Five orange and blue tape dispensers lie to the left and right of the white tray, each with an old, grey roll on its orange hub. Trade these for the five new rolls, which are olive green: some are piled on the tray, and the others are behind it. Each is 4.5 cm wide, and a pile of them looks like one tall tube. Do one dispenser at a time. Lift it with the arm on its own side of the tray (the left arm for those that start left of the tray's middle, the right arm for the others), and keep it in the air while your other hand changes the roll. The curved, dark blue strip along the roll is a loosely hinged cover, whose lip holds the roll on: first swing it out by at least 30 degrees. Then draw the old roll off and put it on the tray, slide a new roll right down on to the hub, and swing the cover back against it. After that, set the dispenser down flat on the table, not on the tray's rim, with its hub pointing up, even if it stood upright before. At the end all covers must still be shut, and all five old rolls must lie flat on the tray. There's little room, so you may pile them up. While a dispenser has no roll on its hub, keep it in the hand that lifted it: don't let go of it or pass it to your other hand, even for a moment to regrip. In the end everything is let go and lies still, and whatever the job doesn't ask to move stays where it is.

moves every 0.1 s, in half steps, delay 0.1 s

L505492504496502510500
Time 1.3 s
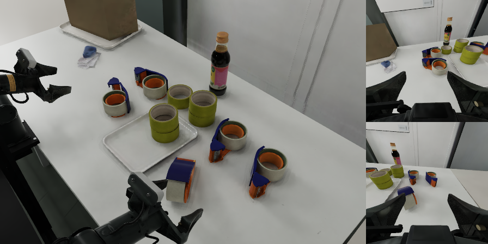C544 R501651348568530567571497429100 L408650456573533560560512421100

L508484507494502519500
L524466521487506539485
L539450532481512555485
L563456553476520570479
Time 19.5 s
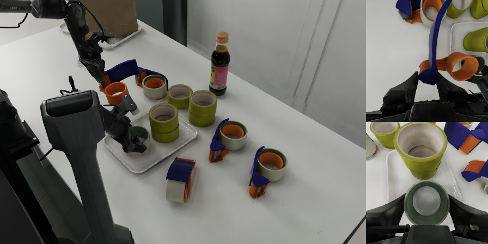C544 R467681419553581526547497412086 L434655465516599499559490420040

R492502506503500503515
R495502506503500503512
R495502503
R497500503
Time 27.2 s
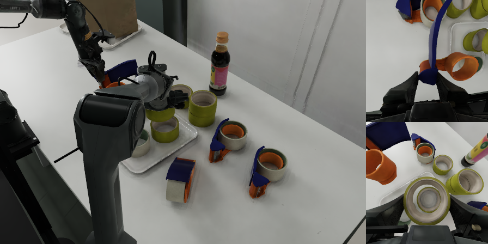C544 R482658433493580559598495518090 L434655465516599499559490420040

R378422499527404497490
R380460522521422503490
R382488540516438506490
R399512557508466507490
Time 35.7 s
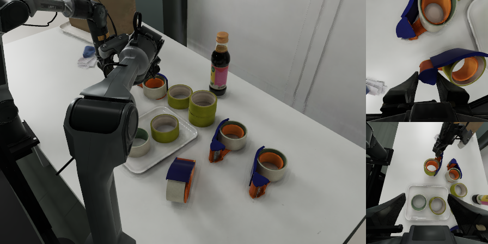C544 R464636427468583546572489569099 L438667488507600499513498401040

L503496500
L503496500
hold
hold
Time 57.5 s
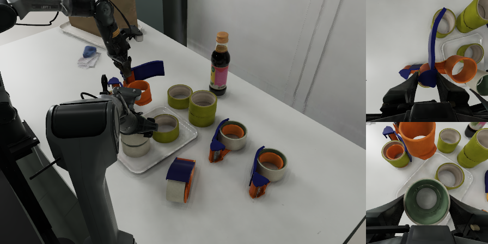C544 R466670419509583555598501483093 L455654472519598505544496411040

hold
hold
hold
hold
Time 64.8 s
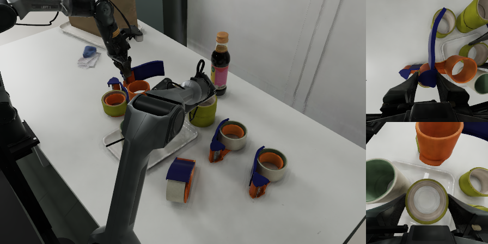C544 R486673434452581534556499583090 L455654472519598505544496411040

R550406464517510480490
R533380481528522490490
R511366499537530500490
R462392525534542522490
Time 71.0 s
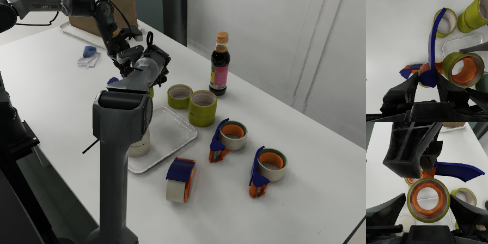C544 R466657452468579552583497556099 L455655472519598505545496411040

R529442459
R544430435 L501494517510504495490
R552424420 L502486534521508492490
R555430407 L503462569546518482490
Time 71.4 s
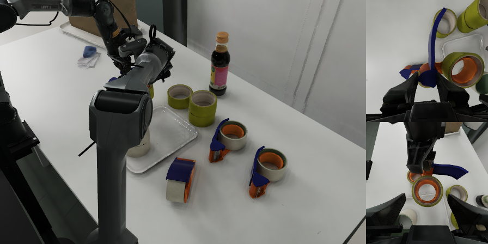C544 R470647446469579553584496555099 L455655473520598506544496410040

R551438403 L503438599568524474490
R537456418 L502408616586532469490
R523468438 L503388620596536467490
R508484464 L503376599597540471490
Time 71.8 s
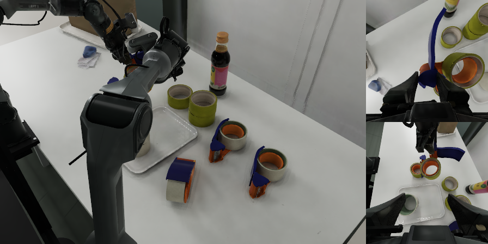C544 R479636433470579554584495555099 L456647486535588533531522408040

R502494480 L504370581595540474490
R498500490 L503390551577534480490
R498502493 L503410532559526485490
R498500493 L503444518535514491490
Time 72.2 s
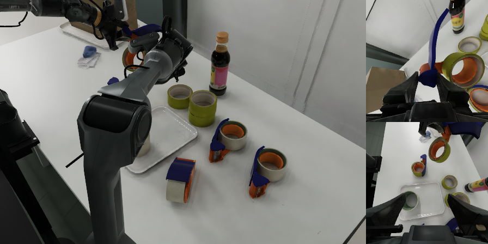C544 R479635430470579553583495555099 L456630498555561558517559421040

R498500493 L502466513518506495490
R498500493 L503500521494490498490
R498500496 L505524534477480501490
L512562547452462506490
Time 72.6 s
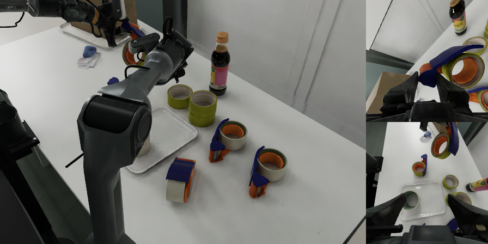C544 R479635430469579553583496555099 L456628500556557560516564424040

L515594556430450510490
L515618543414440513490
L513630528409438516490
L513628503412442516490
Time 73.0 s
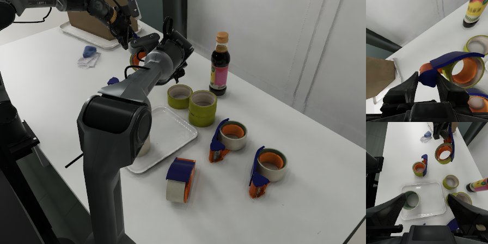C544 R479635429468579553583496555099 L459645507535582546533535412040

L511620488416446517490
L507588483434458514490
L503558484451468510490
L501524493472482505490
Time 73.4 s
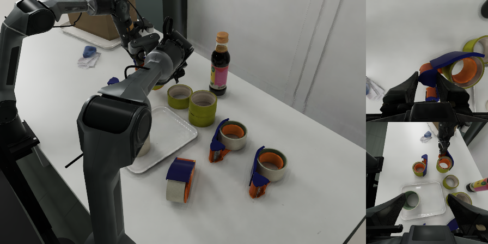C544 R479635429468579553583496555099 L461665505517598513555502417040

L500502500489490501490
L499492504496494499490
L498492506
L498492506
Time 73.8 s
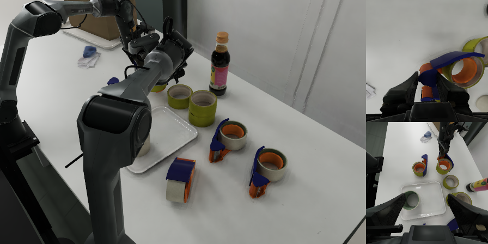C544 R479635429468579553583496555099 L461668504515599506559496419040

L498494506
L499496504
hold
hold
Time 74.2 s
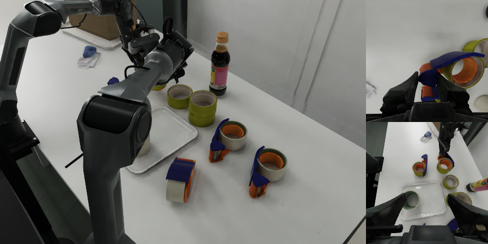C544 R479635429468579553583496555099 L461667505515599506560496420040

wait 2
L500508500
L500516500
L500528500
L499538502
L498540499
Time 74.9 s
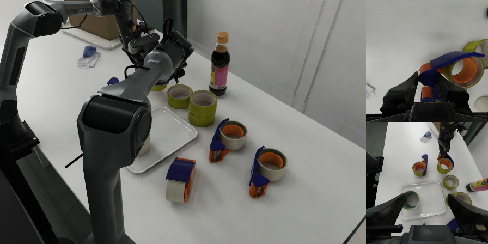C544 R479635429468579553583496555099 L461668505515599506561495421040

L498534499
L500528500
L500524500
L500524500
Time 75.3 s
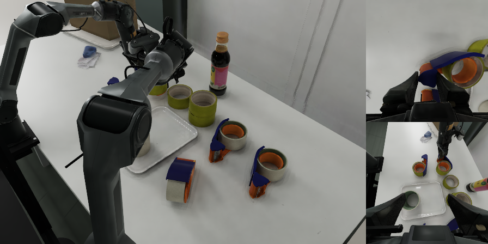C544 R479635429468579553583496555099 L460673505515599506561495421040

L498526499
L498520499
L498518499
L498516499
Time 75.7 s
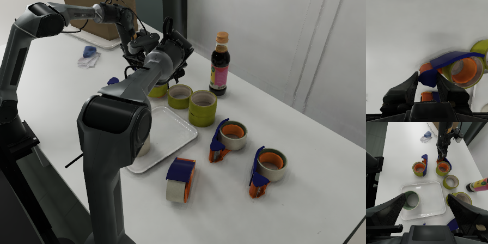C544 R479635429468579553583496555099 L461676505515599506562495422040

L498514499
L497512497
L497510497502502501519
L497508497502502501519
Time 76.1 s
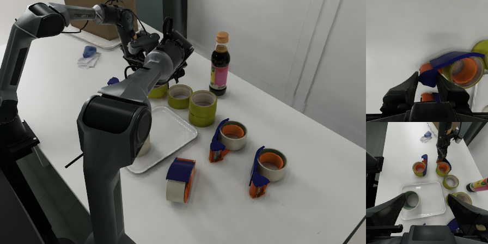C544 R479635429468579553583496555099 L461676505515599506562495422041

L498506499502502501516
L497506497
L498506496
L498506496
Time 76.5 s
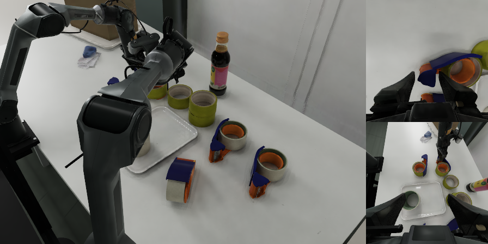C544 R479635429468579553583496555099 L461677505515599506562495422058

L498504496
hold
hold
hold
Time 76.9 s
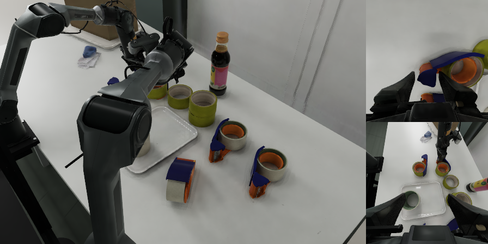C544 R479635429468579553583496555099 L460677505515599506562495422058

hold
R517506496493514505500 L497486500
R534512492488526511500 L496472499
R574530480476558521489 L491438498506500500500
R604546469464580529489 L488408495508500499500
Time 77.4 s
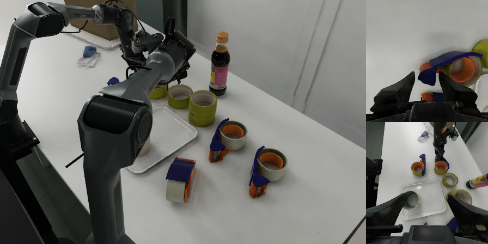C544 R482635429470579553588501548097 L460676505515599507562496422058

R630560455457602537485 L491404498513500498500
R640566447456614538490 L496414499513500498500
R639572436456620541486 L500448500507498498500
R637572429457622540490 L501476498
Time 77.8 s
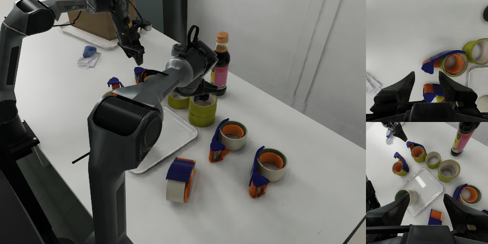C544 R502642422483585549597524492078 L459662505516598513561500420058

R634568418461624538487 L501490498
R629566411464626535491 L501494498
R621564402468626533492 L501494498
R615564396469628532500 L500494500
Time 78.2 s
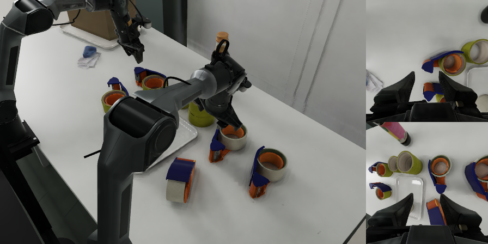C544 R523651409496592539560534427061 L459661504516598513561501421058

R609562388471628530500 L500494500
R603560383473630527500 L500496500
R593556379476626524500
R584552380477622520500
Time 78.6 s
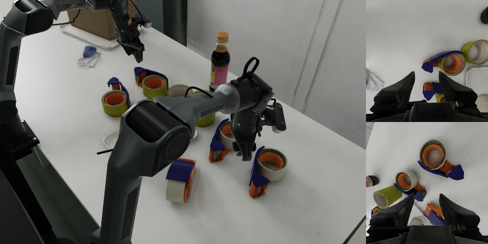C544 R541658392504597526491526404059 L459660504516598513562500421058

R562544403481596515500
R543536426485570511500
R521524458489538506500
R509518478492518503500
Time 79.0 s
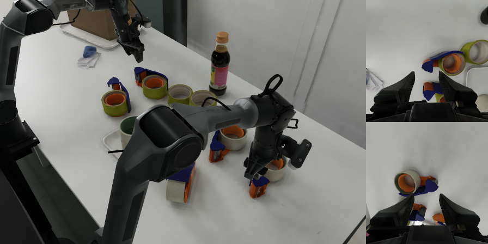C544 R551663378508599515442517421059 L459660504516598513562500421058

R502514489493506502500
R499514492495502503500
R499514492495500503500
R499514492493500502500
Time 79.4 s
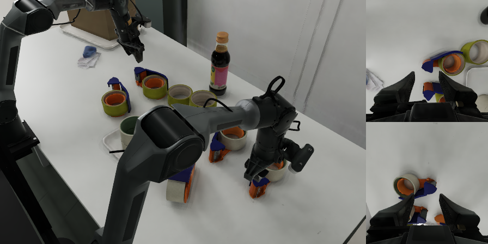C544 R552664377508599514438516423059 L459660504516598513562500421058

R501510493
R501506496
hold
hold
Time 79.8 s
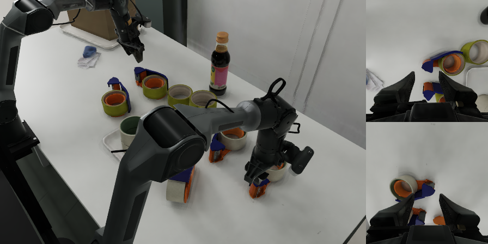C544 R552665376507599511438513423059 L459660504516598513562500421058

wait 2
R500508503499498502500
R502516501497498503500
R503534503495496506500
R505546504492496509500
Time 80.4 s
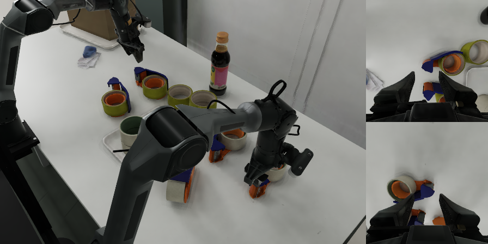C544 R552667376506599510437512423059 L459660504516598513562500421058

R505552504493496508500
R505552504495496506500
R506536505
R506524508
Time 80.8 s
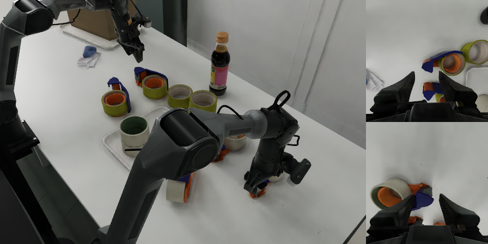C544 R551676375499600505437503422059 L459660504516598513562500421058

R508510509
R508504509504498495500
R506502508
R505502507
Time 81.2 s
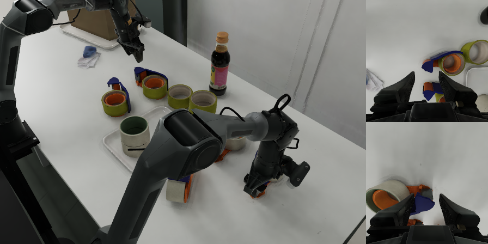C544 R552678375498600505437503422059 L459660504516598513562500421058

R503502505503498497460
R503500505503498497460
R502502504501498498460
R500502503501498498461
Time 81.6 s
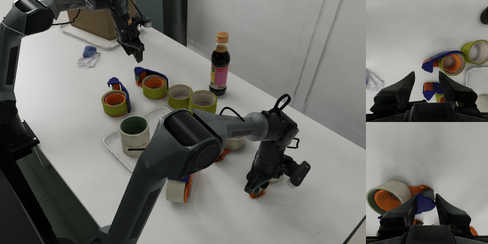C544 R552678376499600505437504422040 L459660504516598513562500421058

R500500503501498498461
R500500503501500498461
R500492503
R502482501503500497490
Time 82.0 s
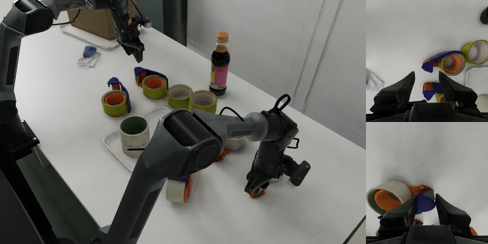C544 R552679376500600505438504422040 L459660504516598513562500421058

R502460501504500495490
R502440501507500492490
R502434501507500492490
R502436501507500492490
R499454502
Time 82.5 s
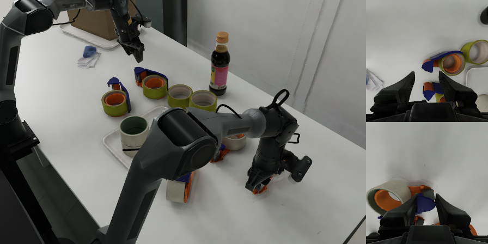C544 R553674376503600508439508422040 L459660504516598513562500421058

R499466502
R500472500
R500474500
R502474501
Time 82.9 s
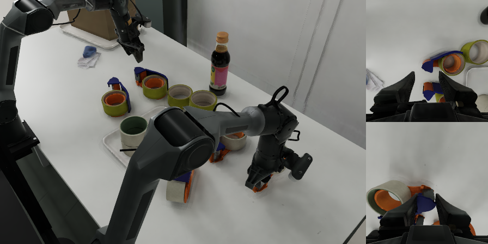C544 R552672376504600508439509421040 L459660504516598513562500421058

R502478501
R503484503
R502492501
hold
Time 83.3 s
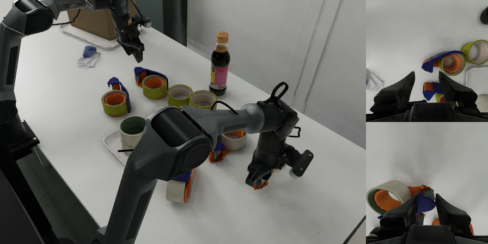C544 R552669376504600509439510421040 L459660504516598513562500421058

hold
hold
R496486502502492491490
R492470503506484484490
R475440513512464465490 L510496485500510500500
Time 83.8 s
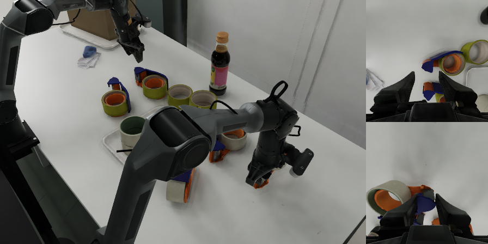C544 R552667376506599510440511420040 L459660504516598513562500421058

R466418526519448448490 L518494471500518500500
R452408551524436430490 L535486433500538497512
R446408567529432422490 L548478403501554496512
R440418578530434420490 L556474373501570493516
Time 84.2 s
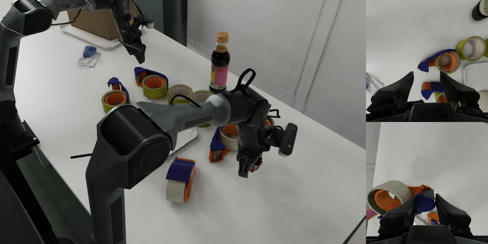C544 R544653381527593526471533410040 L462658499518598513552501414066

R437424581531436423490 L559472360499576492510
R450442566524450439490 L556470355501580490514
R465456549520464453490 L552468354502582489510
R483474528511480472490 L546468351506582487513
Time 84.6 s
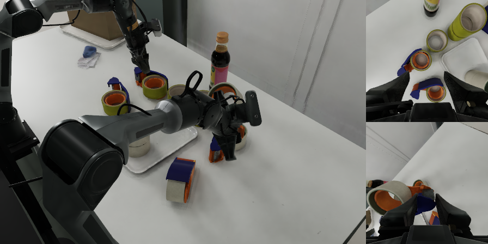C544 R533642392545573551517549415040 L472651478527596504512501401085

R497488513506492484490 L541470350506580487509
R485506508493492499490 L537470349506578484508
R468518509481488510490 L536470350506578481500
R433540513460478524490 L534472349504576480500
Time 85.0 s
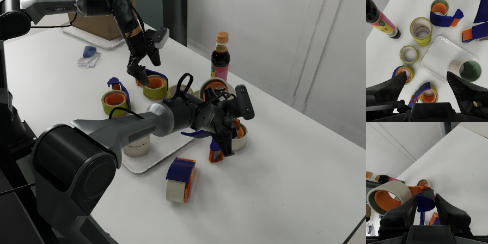C544 R530641394545571554526548416040 L479645453534594494467506406099

R409558519443470535490 L531474349503574479500
R396562509436460537490 L529478352501570477500
R392556496434454535490 L526480358500564476500
R416534487449458524490 L521486391499548480500
